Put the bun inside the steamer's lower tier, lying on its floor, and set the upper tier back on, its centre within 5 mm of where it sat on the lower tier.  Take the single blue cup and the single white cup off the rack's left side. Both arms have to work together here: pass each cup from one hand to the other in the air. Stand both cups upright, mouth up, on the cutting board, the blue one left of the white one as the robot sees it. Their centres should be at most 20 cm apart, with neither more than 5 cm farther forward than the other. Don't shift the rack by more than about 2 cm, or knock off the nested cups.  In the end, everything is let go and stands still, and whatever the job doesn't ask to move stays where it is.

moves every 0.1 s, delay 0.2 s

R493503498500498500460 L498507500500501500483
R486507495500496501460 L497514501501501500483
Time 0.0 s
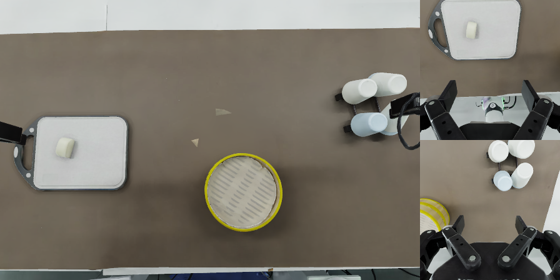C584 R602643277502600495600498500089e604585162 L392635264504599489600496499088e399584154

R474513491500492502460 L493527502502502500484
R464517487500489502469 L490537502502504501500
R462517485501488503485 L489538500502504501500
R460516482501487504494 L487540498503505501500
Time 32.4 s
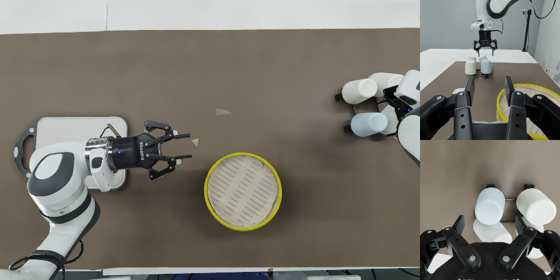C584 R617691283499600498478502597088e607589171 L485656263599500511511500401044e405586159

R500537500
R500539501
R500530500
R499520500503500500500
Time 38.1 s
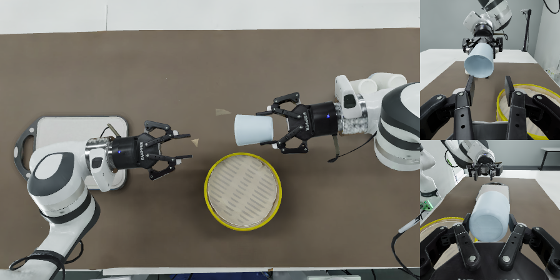C584 R521659271404526488488502599067e602590173 L485656263599500511511500401044e405586159

R469487510501501515490
R471489509501501515490
R474490509501501514490
R480490510502501512490
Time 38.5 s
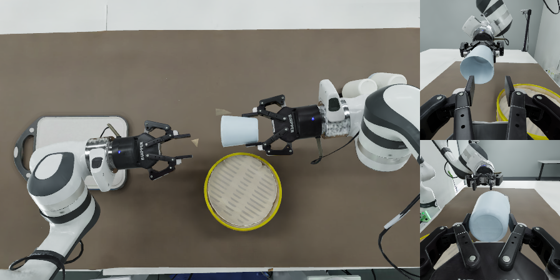C584 R512658271402516488488502599067e600591175 L485656263599500511511500401044e405586159

R483490510502501510490
R485489510502501510490
R486488510502501510490
R485489510502501510490
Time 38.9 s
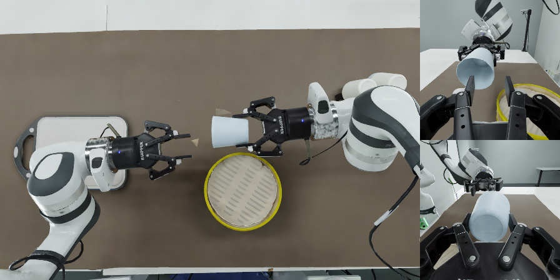C584 R507658270401510489489503599067e599592177 L485656263599500511511500401044e405586159

R485490510502501510490
R487490510502501510490
R490491510502500509490
R492490511503500508490
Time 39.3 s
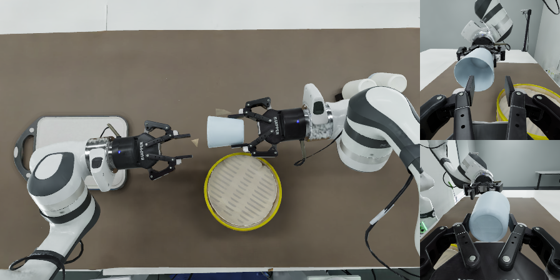C584 R505657270401507489489503599067e599593178 L485656263599500511511500401044e405586159

R494490511503501507490
R494489512503501507490
R494489512503501507490
R494489512503501507490
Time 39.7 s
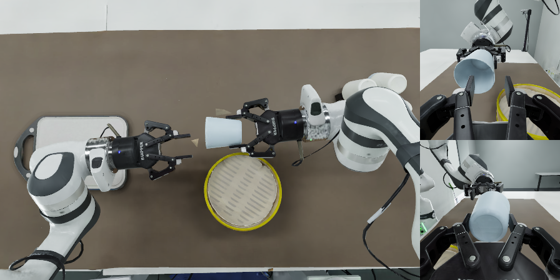C584 R504658270401506489489503599067e599593178 L485656263599500511511500401044e405586159

R495491510502500505490
R496495509501500504490
R497497506
R499499503
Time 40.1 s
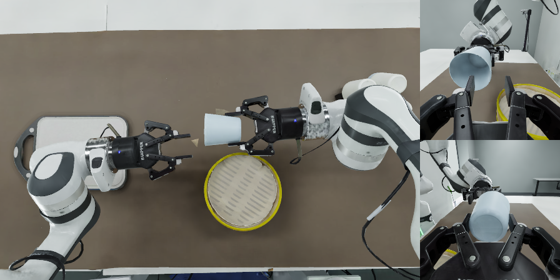C584 R503656272401501490490501599067e599594179 L485656263599500511511500401044e405586159

hold
hold
hold
hold
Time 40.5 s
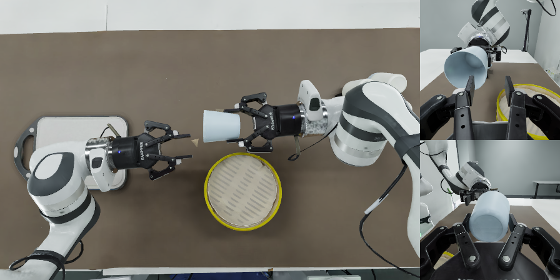C584 R502655273401499490490500599067e599595181 L485656263599500511511500401044e405586159

hold
hold
hold
hold
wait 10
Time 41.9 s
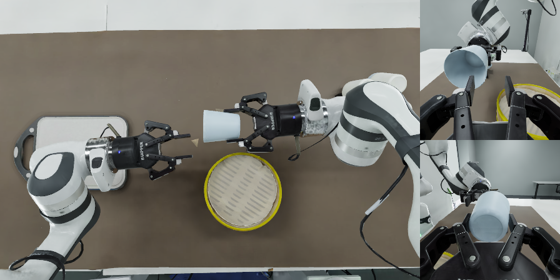C584 R502655273401499489489500599067e599595181 L485656263599500511511500401044e405586159

hold
hold
hold
hold
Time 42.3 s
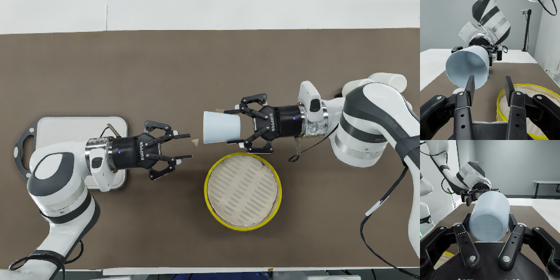C584 R502655272401499489489500599067e599594181 L485656263599500511511500401044e405586159

L506499502
L512499503
L524498505499501501500
L535498509
L539499511
L539501512
L530504513
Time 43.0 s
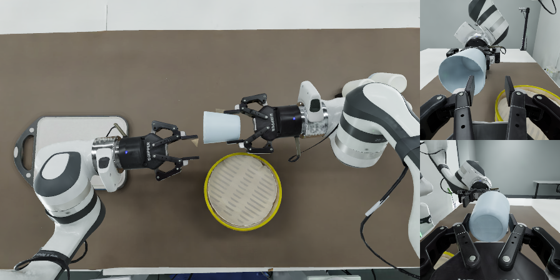C584 R502655272401499489489500599067e599594181 L490655262600502509509501400044e406586159

L521506513
L512506514498498498500
L508506514498498498500
L506505513498498499500
